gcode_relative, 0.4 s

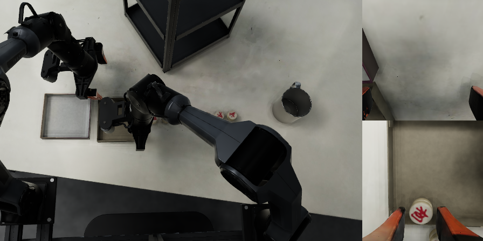R 214 64 37, -5 12 -99, 99 15 -3, 35. L 331 185 29, 2 -32 -95, 100 5 0, 100. Camera -2 0 858, 28 -6 -96, 11 -99 9

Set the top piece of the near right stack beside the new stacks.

T1 G91 G1 X0.0 Y-1.2 Z-10.1
